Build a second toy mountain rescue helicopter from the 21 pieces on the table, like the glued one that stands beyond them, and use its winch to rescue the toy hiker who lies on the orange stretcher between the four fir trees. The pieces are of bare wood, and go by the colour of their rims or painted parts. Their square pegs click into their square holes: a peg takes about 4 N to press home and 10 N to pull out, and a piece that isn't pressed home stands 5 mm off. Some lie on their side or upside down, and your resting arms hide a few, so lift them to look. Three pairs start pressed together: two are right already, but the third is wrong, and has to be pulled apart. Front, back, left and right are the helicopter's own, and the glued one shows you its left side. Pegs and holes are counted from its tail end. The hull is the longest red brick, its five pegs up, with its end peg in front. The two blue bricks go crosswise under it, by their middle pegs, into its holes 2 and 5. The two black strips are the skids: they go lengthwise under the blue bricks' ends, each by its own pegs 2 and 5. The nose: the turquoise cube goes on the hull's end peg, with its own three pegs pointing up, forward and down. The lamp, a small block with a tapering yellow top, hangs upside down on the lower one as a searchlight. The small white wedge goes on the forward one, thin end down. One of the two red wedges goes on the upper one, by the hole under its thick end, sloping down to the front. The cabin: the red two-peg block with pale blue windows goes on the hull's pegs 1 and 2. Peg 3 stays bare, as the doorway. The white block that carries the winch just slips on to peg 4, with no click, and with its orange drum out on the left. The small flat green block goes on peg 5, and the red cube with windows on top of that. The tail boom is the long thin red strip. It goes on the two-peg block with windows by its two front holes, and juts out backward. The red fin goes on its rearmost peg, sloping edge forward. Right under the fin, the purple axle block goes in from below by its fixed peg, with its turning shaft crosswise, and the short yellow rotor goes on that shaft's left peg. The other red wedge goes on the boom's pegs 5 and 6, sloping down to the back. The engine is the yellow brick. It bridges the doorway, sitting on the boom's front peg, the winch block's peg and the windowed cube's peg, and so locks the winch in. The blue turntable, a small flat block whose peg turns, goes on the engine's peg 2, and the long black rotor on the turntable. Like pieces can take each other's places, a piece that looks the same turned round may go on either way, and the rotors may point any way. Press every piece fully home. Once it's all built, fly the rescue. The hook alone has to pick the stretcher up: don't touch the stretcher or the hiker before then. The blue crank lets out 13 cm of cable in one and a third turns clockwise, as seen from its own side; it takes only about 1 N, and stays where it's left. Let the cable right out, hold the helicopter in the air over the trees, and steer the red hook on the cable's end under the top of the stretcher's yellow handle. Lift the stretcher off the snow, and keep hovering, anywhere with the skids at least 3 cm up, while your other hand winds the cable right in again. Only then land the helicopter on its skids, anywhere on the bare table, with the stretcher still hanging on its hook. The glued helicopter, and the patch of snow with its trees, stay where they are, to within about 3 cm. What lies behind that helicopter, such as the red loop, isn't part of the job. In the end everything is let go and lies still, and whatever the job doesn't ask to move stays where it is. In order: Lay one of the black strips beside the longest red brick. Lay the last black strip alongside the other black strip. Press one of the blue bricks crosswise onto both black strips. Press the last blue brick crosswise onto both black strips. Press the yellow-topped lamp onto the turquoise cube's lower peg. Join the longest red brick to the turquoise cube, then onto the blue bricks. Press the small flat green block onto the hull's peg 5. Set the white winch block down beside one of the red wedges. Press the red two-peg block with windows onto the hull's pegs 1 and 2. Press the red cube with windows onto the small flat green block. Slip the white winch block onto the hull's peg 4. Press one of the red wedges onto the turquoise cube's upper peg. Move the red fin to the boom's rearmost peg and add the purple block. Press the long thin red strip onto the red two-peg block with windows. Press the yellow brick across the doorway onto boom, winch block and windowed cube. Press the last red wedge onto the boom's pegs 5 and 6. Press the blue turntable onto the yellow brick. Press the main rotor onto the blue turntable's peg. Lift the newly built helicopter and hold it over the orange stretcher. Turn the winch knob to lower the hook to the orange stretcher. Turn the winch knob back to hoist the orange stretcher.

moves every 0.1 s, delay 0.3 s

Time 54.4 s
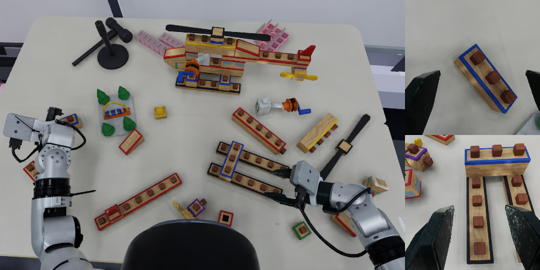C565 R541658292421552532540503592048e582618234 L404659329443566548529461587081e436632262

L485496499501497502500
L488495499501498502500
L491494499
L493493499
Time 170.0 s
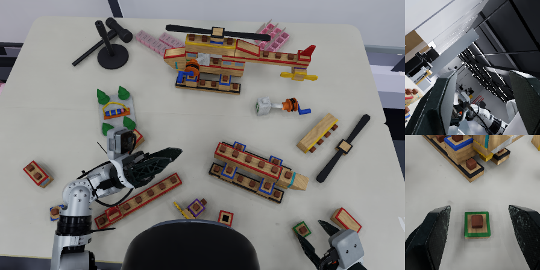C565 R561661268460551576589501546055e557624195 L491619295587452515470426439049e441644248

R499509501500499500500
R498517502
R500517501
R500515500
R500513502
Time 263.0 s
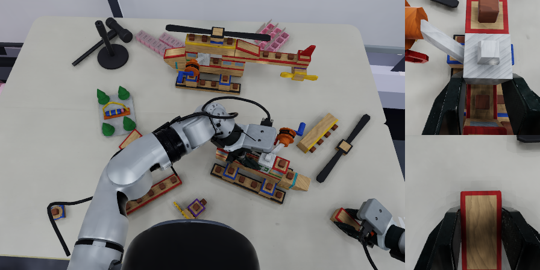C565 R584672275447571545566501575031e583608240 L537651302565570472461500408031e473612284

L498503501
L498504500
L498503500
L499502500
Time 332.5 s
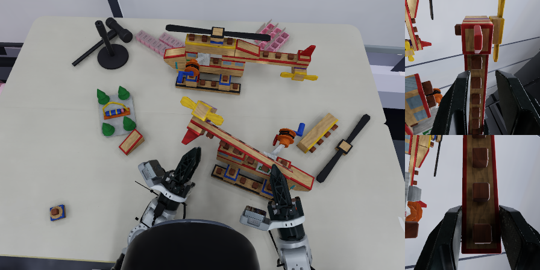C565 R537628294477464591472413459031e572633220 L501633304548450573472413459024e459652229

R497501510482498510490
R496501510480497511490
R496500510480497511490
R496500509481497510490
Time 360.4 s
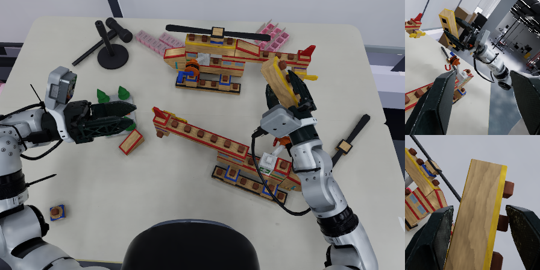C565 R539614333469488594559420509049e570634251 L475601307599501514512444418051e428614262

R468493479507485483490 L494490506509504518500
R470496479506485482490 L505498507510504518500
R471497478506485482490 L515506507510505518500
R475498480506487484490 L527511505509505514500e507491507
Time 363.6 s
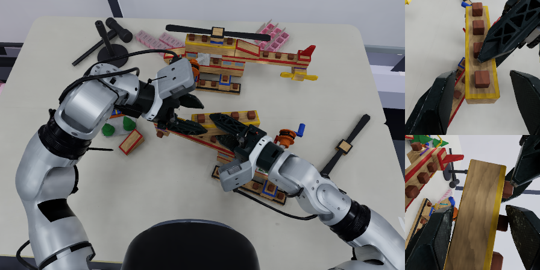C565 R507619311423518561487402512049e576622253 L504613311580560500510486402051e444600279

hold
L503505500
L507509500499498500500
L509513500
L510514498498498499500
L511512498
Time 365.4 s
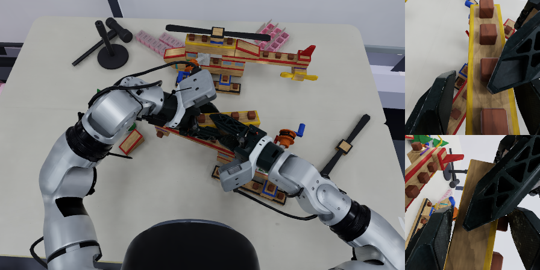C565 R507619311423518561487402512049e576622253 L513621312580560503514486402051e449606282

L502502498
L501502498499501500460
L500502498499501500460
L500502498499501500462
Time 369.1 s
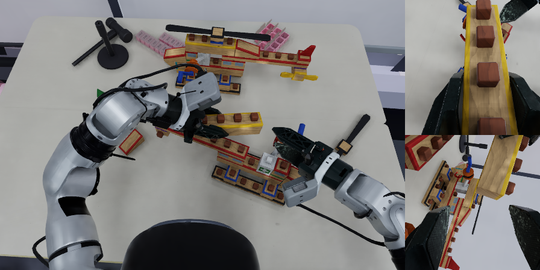C565 R539621305432527568472404509055e583609231 L516620309582558499509486401032e450607282

R534515504495504488500 L516498491504512498490
R533519507494505485500 L518501490505514497490
R532524509493506482500 L520504489505516497490
R534527511492507480500 L523510486506519496490
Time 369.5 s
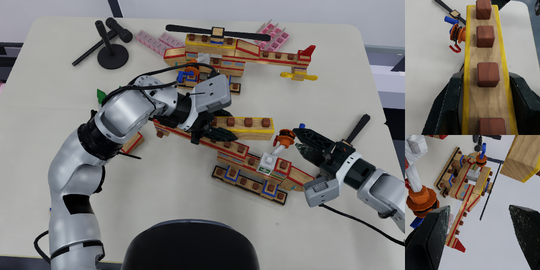C565 R549624306437535569462408512055e583608231 L520619306583556491498488401032e453606283

R536528510491508480500 L523516486506519496490
R538526510492509480500 L521525487506516496490
R539525508492510480500 L518532489505512497490
R541523507492511480500 L512531493503508499490
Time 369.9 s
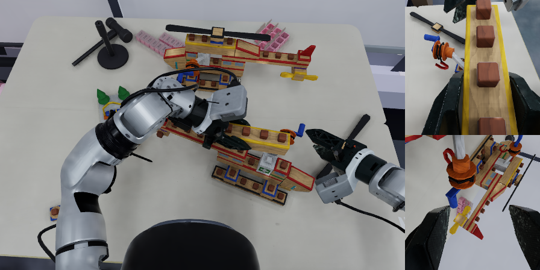C565 R559631308450552569445419521055e583604234 L527620302582552477477494403032e457608284

R542521505491511479500 L508526496502505500490
R544519503491511479500 L503516499
R545519501491512479500 L502508499
R546520500491513480500 L501503499
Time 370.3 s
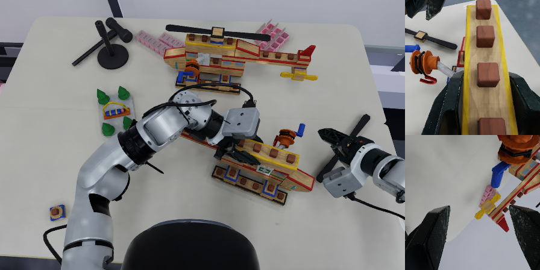C565 R571638312470567568431436533055e583600237 L533630298581550468464499407032e461614284

R545519500490513480500 L501502499
R541524501489513481500 L501501499
R535531500487513483500 L501502499
R525526497490509488500
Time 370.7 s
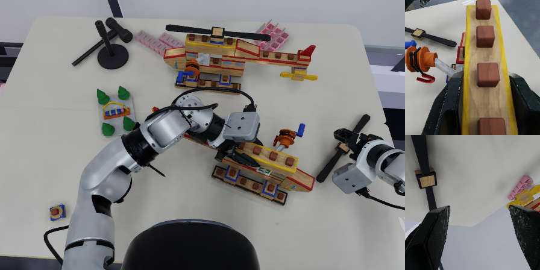C565 R584644313495577563423457546055e582602241 L533632298580550468463500407032e461615283

R519523498491508489500
R514520500491507490500
R510520503492506491500
R512517500492506491500
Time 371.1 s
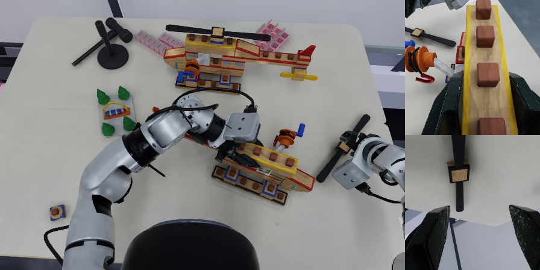C565 R592652314514584553423475559055e581608246 L533633298580550467463499407032e462615283

R511511498495504494500
R508508500496503495500
R507507500496503495500
R505508501496502494500
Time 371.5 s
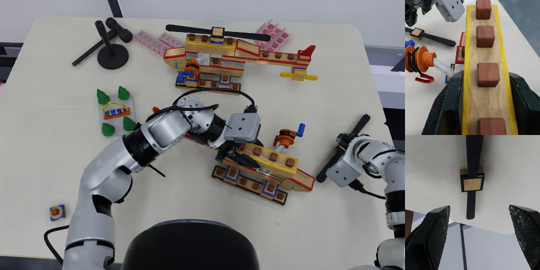C565 R594659315523586545424487564055e580612251 L533633298580550467463499407032e462615283

R505507500496502494500
R505507501496502494500
R505506502496503495500
R506504500497502496500
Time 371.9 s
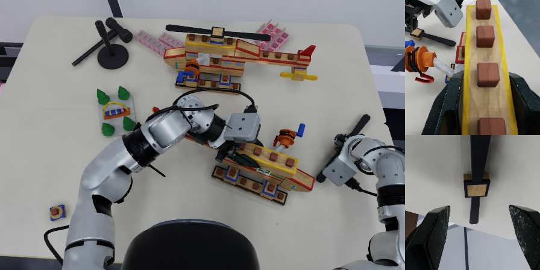C565 R594662316528587540425494566055e578614254 L533633298580550467463499407032e462615283

R506502498498502497500
R505500498
R504499499
R503499499
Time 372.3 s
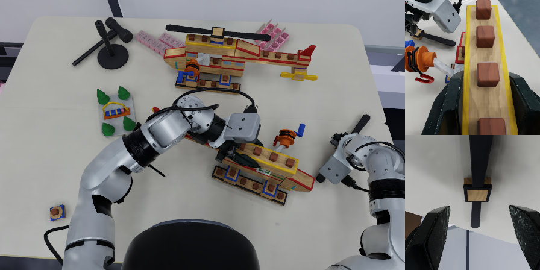C565 R595664317532587537426499567055e577616256 L533633298580550467463499407032e462615283

R503498500
R502498500
R502498500
hold
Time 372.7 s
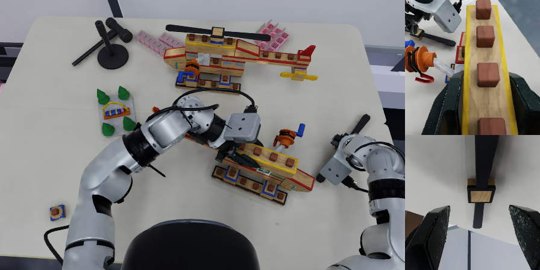C565 R595665316533587536426501567055e577616256 L533633298580550467463499407032e462615283

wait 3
L501502504
L502504508500500501490
L502504508
L501505508
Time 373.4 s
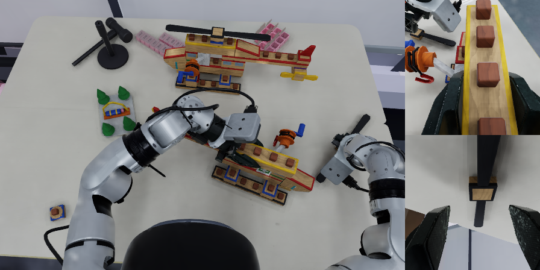C565 R596664316534587536426501568055e577615256 L533633298580550467463499407032e462615283

L501505507501500502490
L501505508
L501503507
L500505504
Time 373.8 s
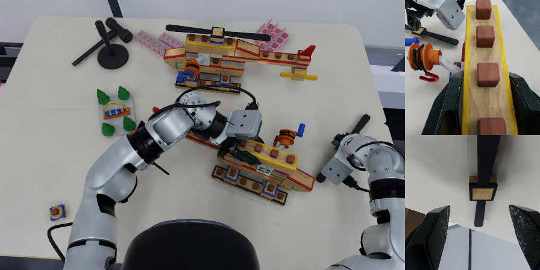C565 R596664316534587536427501568055e577615256 L534634300580551467463499407032e464615284

L500506502
L500505500
L499504500
L499503500
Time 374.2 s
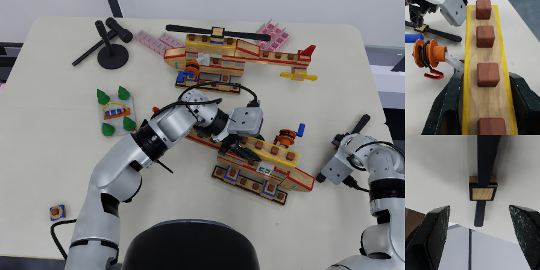C565 R596664316534587536427501568055e577615256 L535636302579552468463499407032e466615284

L499502500
L499502500
L499502499
L499502500
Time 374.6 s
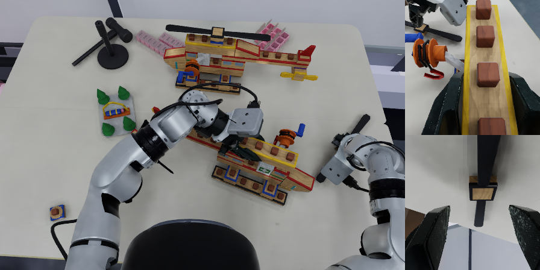C565 R596664316534587536427501568055e577615256 L535636302579552468462500407032e466615284

hold
hold
hold
L500501500
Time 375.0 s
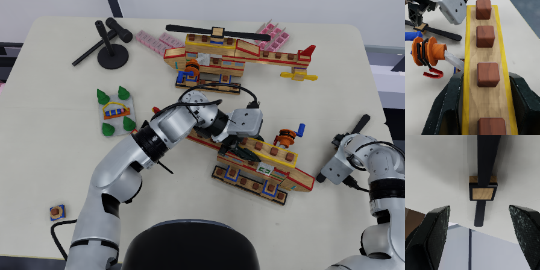C565 R596664316534587536427501568055e577615256 L535637302579552468462499407032e466615284

L501502500
L501503500
L500503500
L500503500
L501502500
L501502500
L501502499
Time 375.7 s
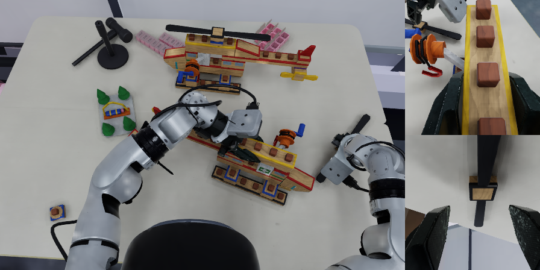C565 R596664316534587536427501568055e577615256 L535638302579552468462499407032e466616284

L500503499
L500504500
L499504500500500501490
L499505500
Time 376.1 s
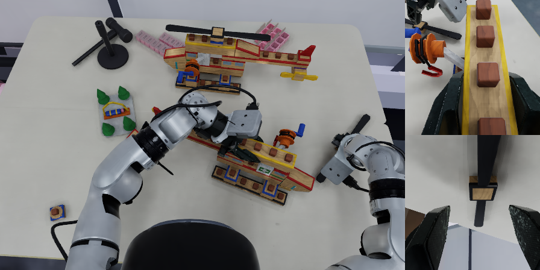C565 R596664316534587536427501568055e577615256 L535638302579552468462499407032e466616283

L499505500
L499505500
L498505500
L498505500
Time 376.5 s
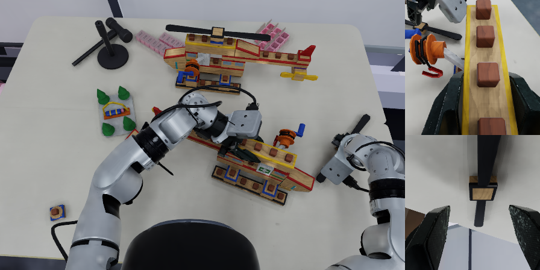C565 R596664316534587536427501568055e577615256 L535638302579552468462500408032e466616283

L498505500
L498504500
L498504500
L499504501
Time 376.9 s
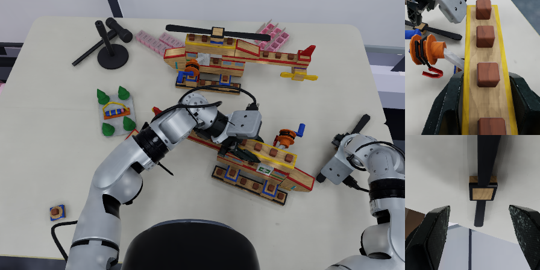C565 R596664316534587536427501568055e577615256 L535638302579552468462501408032e466616283

L498504501
L498504501
L498502501
hold
hold
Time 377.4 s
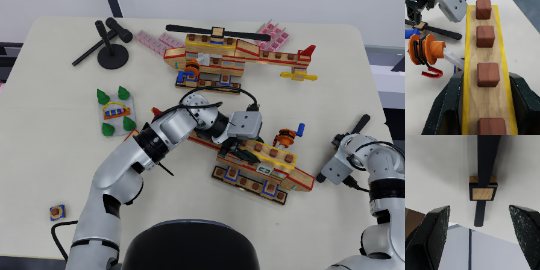C565 R596664316534587536427501568055e577615256 L535639302579553468462500407032e466616283

L498503501500499502490
L497507502500498503490
L495511503499498505490
L494515503499498506490
L494515503500498508490
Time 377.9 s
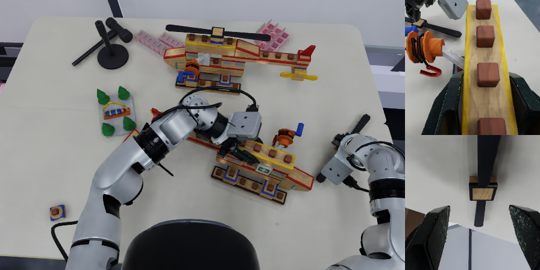C565 R596664316534587536427501568055e577615256 L535640302579553468462500407032e466617283

L494514504501497510490
L494512503501497509490
L494512503500497507490
L494511503498498501490
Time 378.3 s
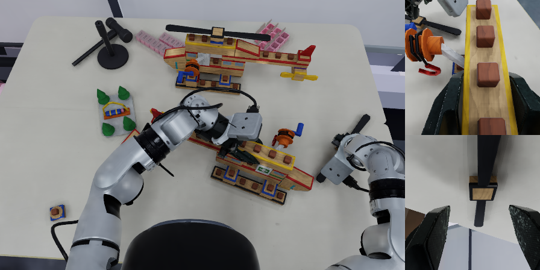C565 R596664316534587536427501568055e577615256 L535641302577555468462499407032e467616283

L494511503496497497490
L494510503497497497490
L495509503497497499490
L495509502498497503490
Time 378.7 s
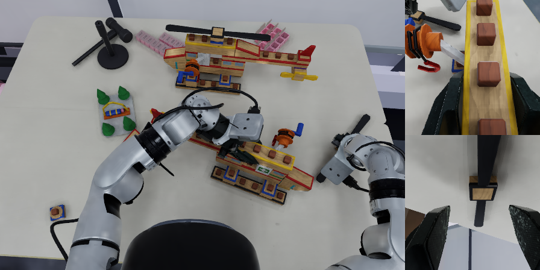C565 R596664316534587536427501568055e577615256 L534641302576556469462499407032e467616283

L495509502498498506490
L498502501499499503490
L501494500499500499490
L502492499500500497490
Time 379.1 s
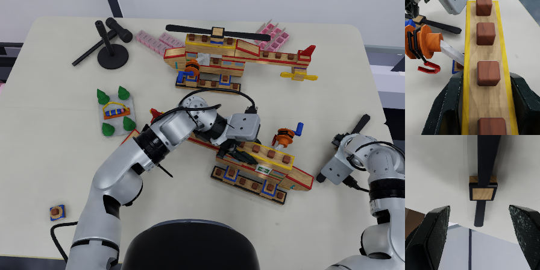C565 R596664316534587536427501568055e577615256 L534642302578554468462500407032e466617283

L502492499
L502492499
L502492499
L502493500
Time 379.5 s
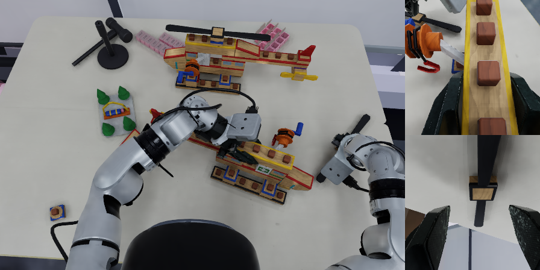C565 R596664316534587536427501568055e577615256 L534642302578555469463499407032e466617283

L502493500500501497490
L502493500500501497490
L502493500500501497490
L503493500
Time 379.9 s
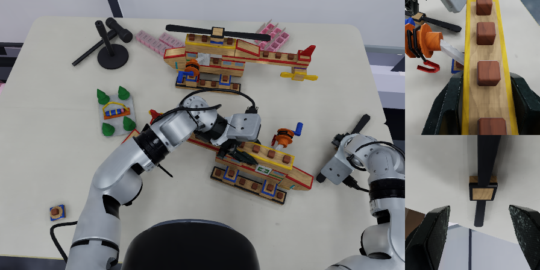C565 R596664316534587536427501568055e577615256 L534642302578555469464499407032e466617283

L503493500
L503494499
L503494499
L503495498
